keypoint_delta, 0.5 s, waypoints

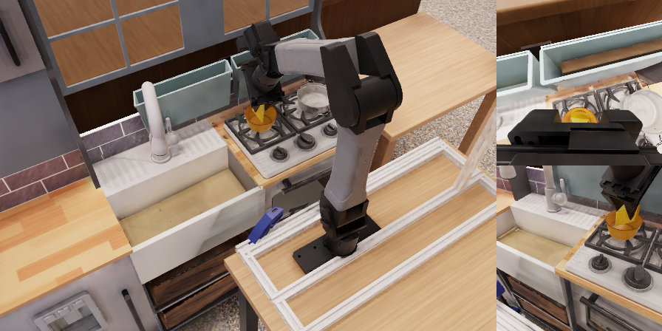R 31 741 834, -17 81 56, 96 1 28, 22. Camera 812, 0 75 66, 100 0 0

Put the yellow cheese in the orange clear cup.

R499514504505504498493504494
